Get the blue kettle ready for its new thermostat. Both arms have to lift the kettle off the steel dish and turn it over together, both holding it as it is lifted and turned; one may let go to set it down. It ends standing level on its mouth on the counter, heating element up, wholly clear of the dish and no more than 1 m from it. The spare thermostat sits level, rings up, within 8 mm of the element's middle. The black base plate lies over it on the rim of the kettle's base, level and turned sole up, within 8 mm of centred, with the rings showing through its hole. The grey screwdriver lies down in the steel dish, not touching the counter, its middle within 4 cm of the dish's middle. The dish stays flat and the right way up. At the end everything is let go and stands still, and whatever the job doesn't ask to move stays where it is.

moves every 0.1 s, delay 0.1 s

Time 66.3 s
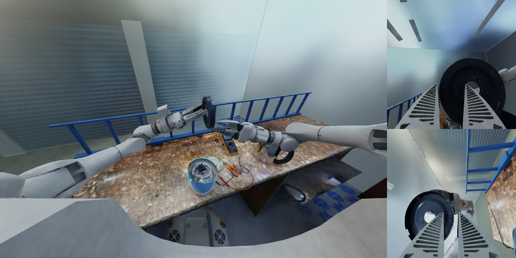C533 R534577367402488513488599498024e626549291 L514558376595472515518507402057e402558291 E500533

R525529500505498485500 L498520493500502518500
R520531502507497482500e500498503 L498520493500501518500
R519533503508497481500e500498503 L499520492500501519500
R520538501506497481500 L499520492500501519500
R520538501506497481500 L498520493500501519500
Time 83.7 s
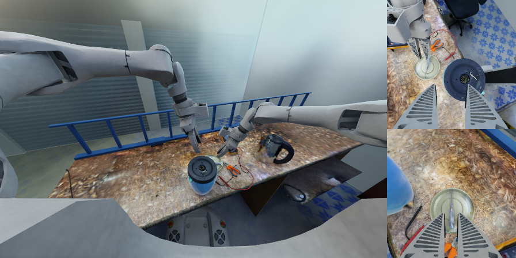C533 R544641384460591508523501597027e617544304 L506596353530595495488499401068e418494311 E500533

hold
hold
hold
hold
hold
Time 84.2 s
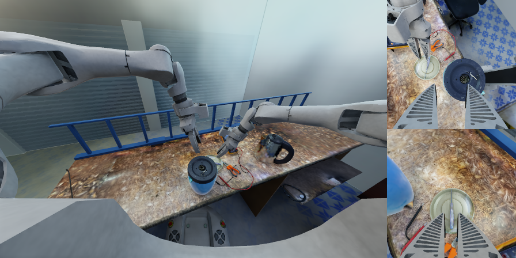C533 R544641384460591508523501597027e617544304 L506596353530595495488499401068e418494311 E500533

hold
hold
hold
hold
hold
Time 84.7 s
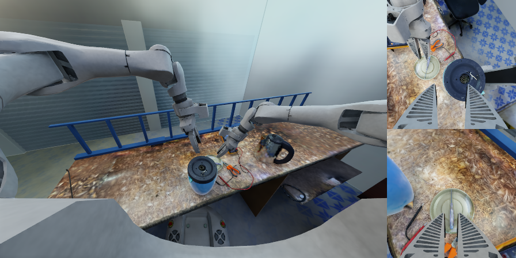C533 R544641384460591508523501597027e617544304 L506596353530595495488499401068e418494311 E500533

hold
hold
hold
hold
hold
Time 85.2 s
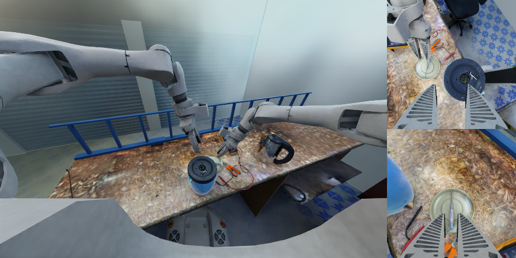C533 R544641384460591508523501597027e617544304 L506596353530595495488499401068e418494311 E500533

done
